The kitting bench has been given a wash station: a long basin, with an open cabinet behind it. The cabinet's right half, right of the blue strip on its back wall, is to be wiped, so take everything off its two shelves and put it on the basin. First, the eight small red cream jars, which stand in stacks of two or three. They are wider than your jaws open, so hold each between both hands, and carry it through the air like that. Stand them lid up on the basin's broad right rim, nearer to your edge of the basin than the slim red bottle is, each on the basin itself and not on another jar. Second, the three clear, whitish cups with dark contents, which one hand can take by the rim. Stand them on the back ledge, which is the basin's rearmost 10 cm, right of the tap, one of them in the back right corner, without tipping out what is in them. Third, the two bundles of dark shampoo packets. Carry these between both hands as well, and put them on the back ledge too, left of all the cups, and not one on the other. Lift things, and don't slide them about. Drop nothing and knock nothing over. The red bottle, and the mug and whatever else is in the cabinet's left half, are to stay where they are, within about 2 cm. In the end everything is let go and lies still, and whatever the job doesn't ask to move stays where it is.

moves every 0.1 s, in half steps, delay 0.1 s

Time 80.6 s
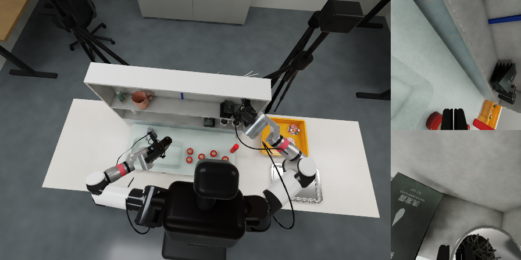C572 R566736358498576565598489516009e615698271 L456786329534561571549424542000e386715252

R513514411
R532524419
R519554440
R499576460
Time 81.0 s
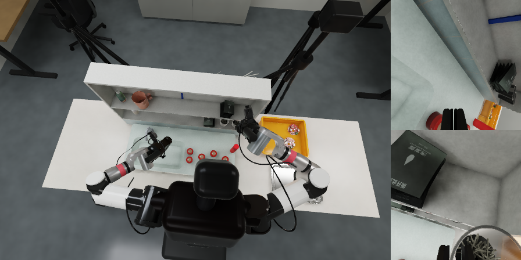C572 R569740342498576565598489516009e622696261 L456786329534561571549424542000e386715252

R470598470e496566506
R450606476e482592524
R434610479498512502492
R433608485498526502492
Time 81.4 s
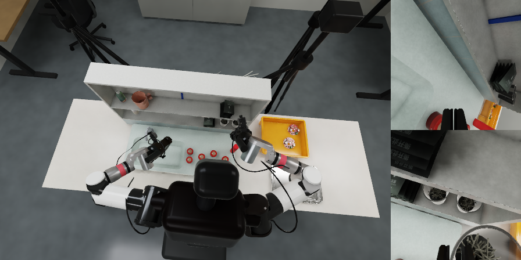C572 R564758337500576565598488513009e619708262 L456786329534561571549424542000e386715252

R429606492498542502492
R434604497498556502492
R436600501498560502492
R448598506500562500492
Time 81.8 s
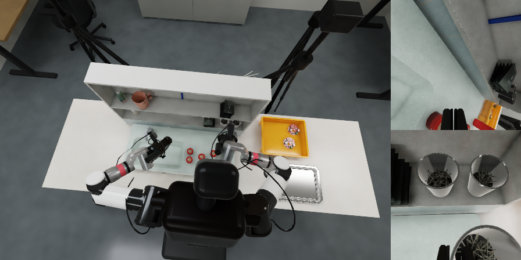C572 R552780336522576561597489478009e600731274 L456786329534561571549424542000e386715252

R475586514500552500492
R497574518498542500492
R542548529500538500492
R567528537500534500492
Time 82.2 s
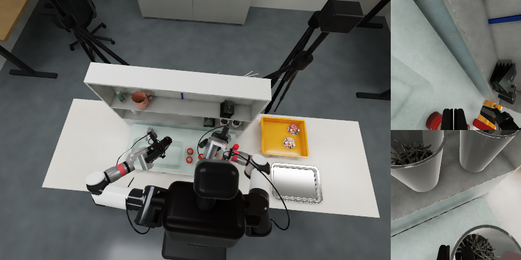C572 R550797339543576548582489444009e580741278 L456786329534561571549424542000e386715252

R571518534502524500492
R554514526502512500492
R529520512
R512526501
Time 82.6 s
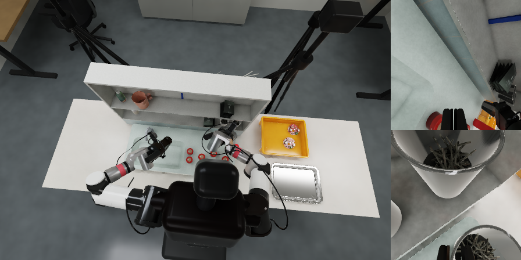C572 R562801346550576542573489432009e580741278 L456786329534561571549424542000e386715252

R500524498
R498518498
R496510498
R496506498
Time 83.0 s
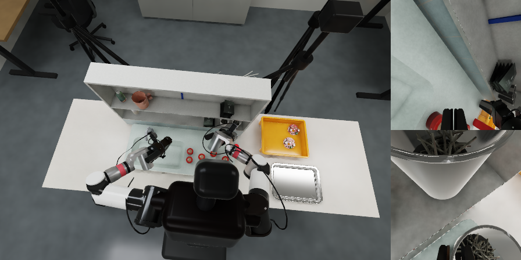C572 R563804346550576541573489432009e579742277 L456786329534561571549424542000e386715252

R496504498500500502518
R498502498500500502518
R498502498500500500514
hold
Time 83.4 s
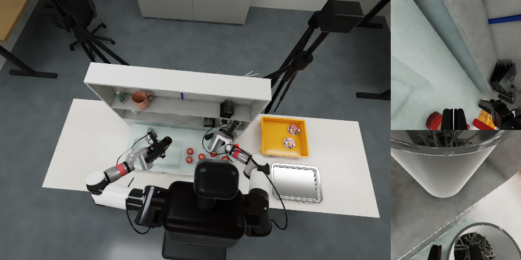C572 R563805346550576541573489432024e579742277 L456786329534561571549424542000e386715252

hold
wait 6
R492486495
R485472487
R472452482509508511500
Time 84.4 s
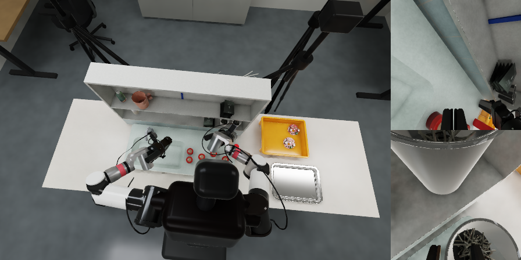C572 R562803344550576541573489432026e579742277 L456786329534561571549424542000e386715252

R468440478518518519500
R468450480527532532500
R471462486535542541500
R473472490534544545500
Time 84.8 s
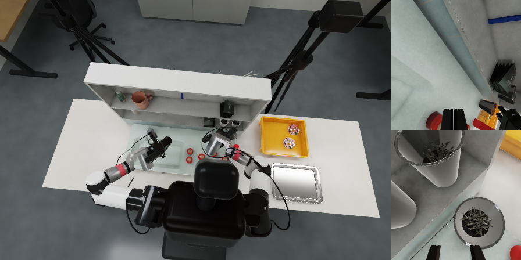C572 R555793340544577545559513420026e581743276 L456786329534561571549424542000e386715252

R469476490532544548500
R472480496530542544500
R474484498525538542500e495518482
R478486502521534538500e495514486
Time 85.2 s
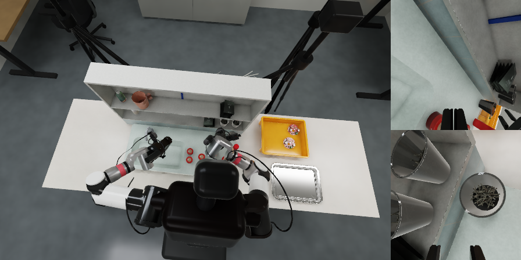C572 R549788339534579551521547414026e580748271 L456786329534561571549424542000e386715252

R482486505517530535500
R483488507515528533500
R485488511515528531500
R487490513515528531500
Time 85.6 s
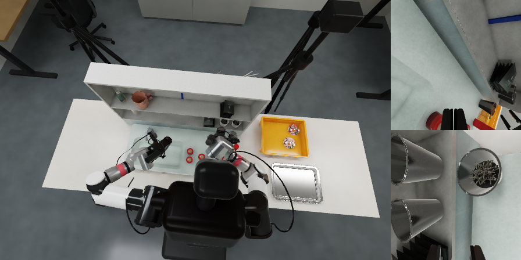C572 R546785340526580555487559420026e579751268 L456786329534561571549424542000e386715252

R489490515513528533500
R491490517513530537500
R492488521513532539500
R494490525513538543500
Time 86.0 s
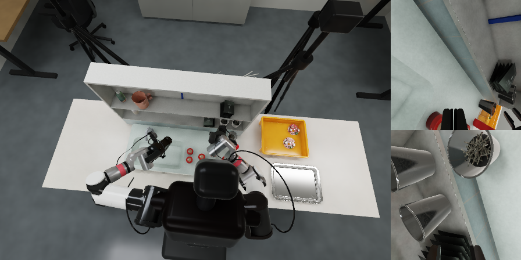C572 R543783343517580558455559433026e576754265 L456786329534561571549424542000e386715252

R496488530514542549500
R503490534512544553500
R505490538511546557500
R507492540508542554500e500498504
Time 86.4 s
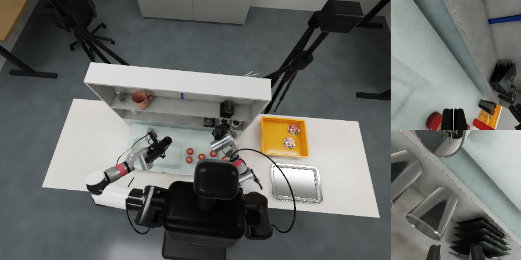C572 R543781350507578562418540458026e572757262 L456786329534561571549424542000e386715252

R507494540506538550500e509492511
R511492535505526532500
R506494526502516522500
R499496514501508512500
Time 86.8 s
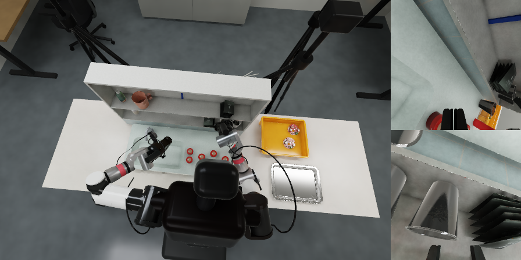C572 R544780357498576564403514481026e572756263 L456786329534561571549424542000e386715252

R500496506e513494507
Re515494507
R502498502
hold
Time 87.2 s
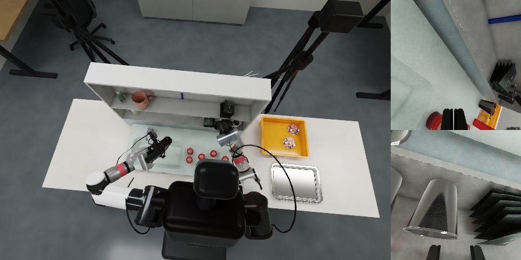C572 R544780358497576565402510484026e572756264 L456786329534561571549424542000e386715252

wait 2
R501508510
R501516518
R502526520
R500528524e513486515
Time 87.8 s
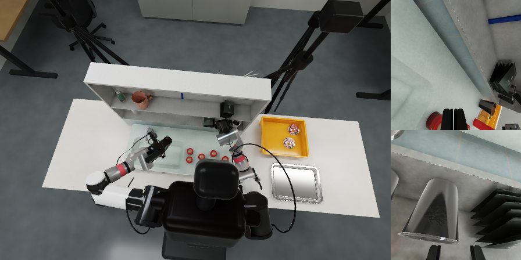C572 R544782361497576565402510484026e572755265 L456786329534561571549424542000e386715252

R500526520e517484517
R503520518
R501518512
R499514510
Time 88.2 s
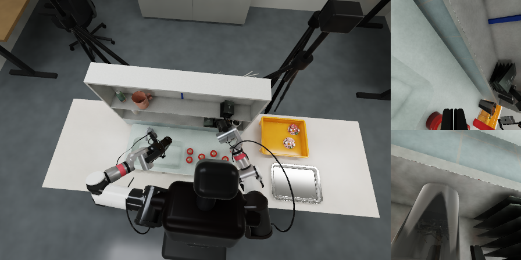C572 R544787365497576565402510484026e574753267 L456786329534561571549424542000e386715252

R498506504500498500474
R498500500500498500474e508494505
R498500500500500500487
R500500500500500500494
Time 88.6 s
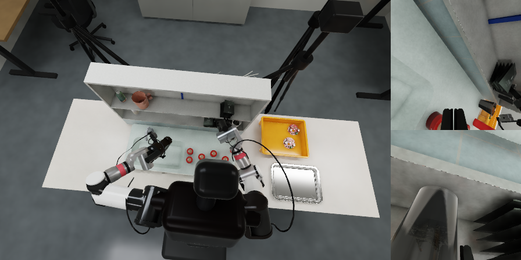C572 R544788365497576565402510483007e574753268 L456786329534561571549424542000e386715252

R500500500500500500494
R500500500500500500494
R500494500
R500486500
R500480500
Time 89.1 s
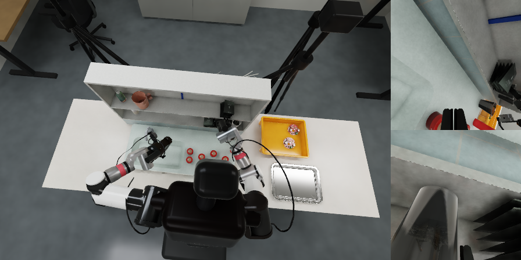C572 R544788365497576565402510483007e575752268 L456786329534561571549424542000e386715252

R500478502
R502488502
R502490504
R500490504
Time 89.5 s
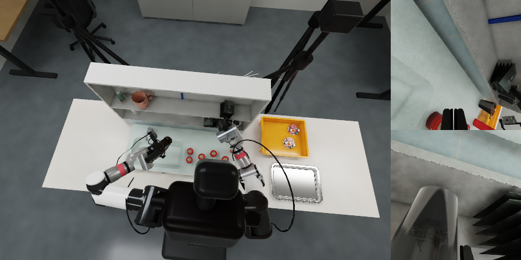C572 R544786365497577564402510483007e575752269 L456786329534561571549424542000e386715252

R500492504
R502492506e508492505
R500492506e508492505
R500492506
R500492504
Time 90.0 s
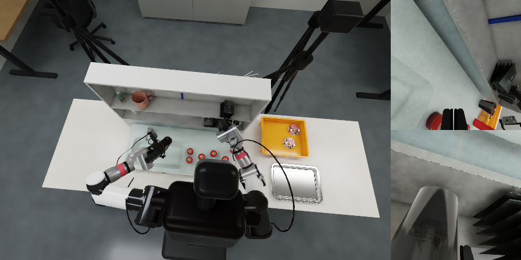C572 R544786365497577564402510483007e576751269 L456786329534561571549424542000e386715252

R500492504
R500492506
R500492506
R500492504
R500492504
R499492490
R498492474
R493500442
R491512412
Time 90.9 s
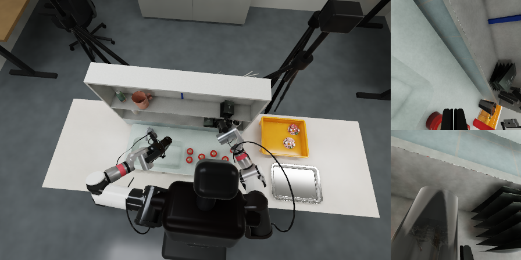C572 R543783362496575566402510483007e577753266 L456786329534561571549424542000e386715252

R480520395
R469520390
R457532419
R454540451
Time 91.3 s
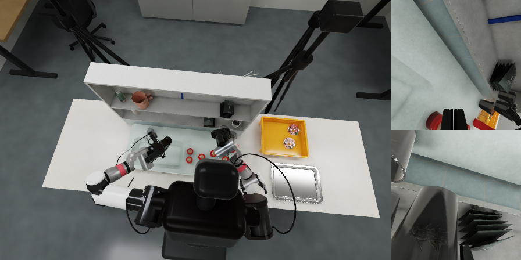C572 R539784343497575566402511483007e579759255 L456786329534561571549424542000e386715252

R483550485
R511562507
R531572514
R533576511e521498492
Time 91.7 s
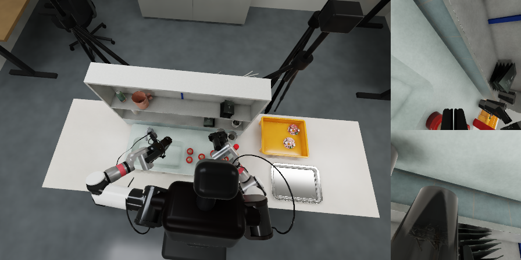C572 R537793342496575566402510483007e578761252 L456786329534561571549424542000e386715252

R522562500e515498493
R507546491
R497532490
R499528490
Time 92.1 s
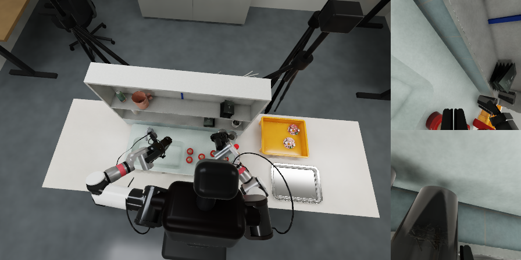C572 R541802344497575566402511483007e580761250 L456786329534561571549424542000e386715252

R499518492
R499514492
R497512492496500500520
R497510492496500500520
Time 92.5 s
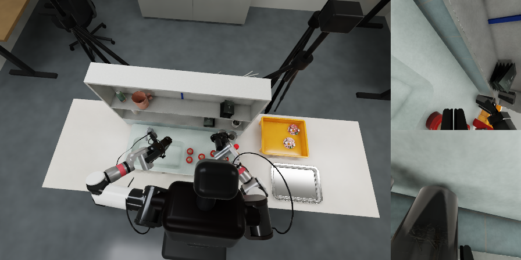C572 R541804344497575566402511483009e580761250 L456786329534561571549424542000e386715252

R497510492496500500514
R497510492
R497508492
R498504496
